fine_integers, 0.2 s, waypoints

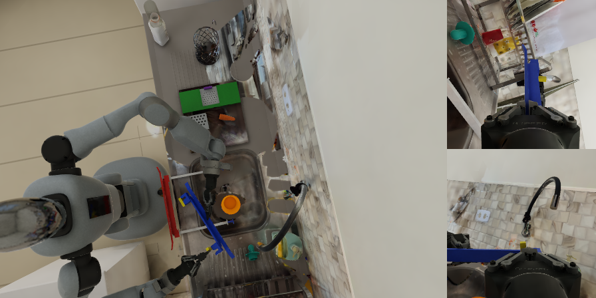R 433 -267 201, 88 43 21, 37 -89 26, 0. L 455 -142 141, -26 -96 6, -30 14 94, 7. Camera 537 16 1456, 3 9 -100, 98 -19 1
43325,-26749,20131,-17607,-6619,-23292,0,45477,-14242,14062,14428,-4476,539,722

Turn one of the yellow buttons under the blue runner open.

43059,-26182,20466,-17444,-6693,-23258,0,45445,-14240,14039,14422,-4467,526,0
